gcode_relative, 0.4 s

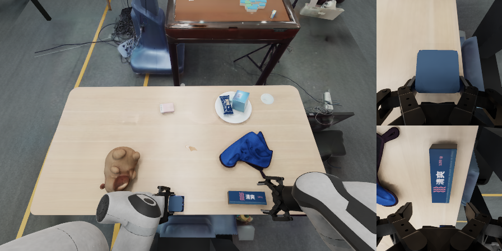R 355 -295 123, -3 48 -88, -100 -7 0, 85. L 297 60 23, 2 -49 -87, -100 -5 0, 62. Camera 349 -18 794, 39 4 -92, 8 -100 -1

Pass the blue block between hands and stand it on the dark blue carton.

T1 G91 G1 X9.1 Y44.5 Z29.0 A2.0 B0.2 C-0.3 S84.6
T2 G91 G1 X0.7 Y-1.2 Z-0.7 A0.0 B0.0 C0.0 S19.9
